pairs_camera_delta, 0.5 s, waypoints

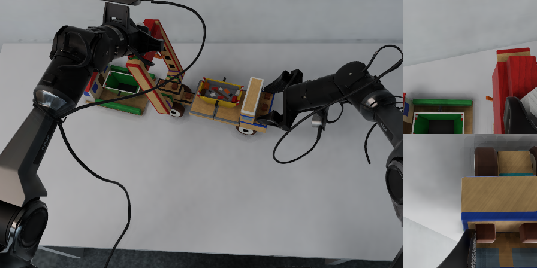R 151 -67 840, -64 13 76, -29 88 -39, 77. L -123 -202 734, 23 -34 91, 96 23 -16, 21. Camera 849, -6 -41 -91

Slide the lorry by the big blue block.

R: position x=+0 y=+0 z=+0 rotation rx=+0.0 ry=+0.0 rz=-0.1 grip=-42 | L: position x=+77 y=+22 z=-10 rotation rx=-0.6 ry=+1.7 rz=-0.6 grip=-21
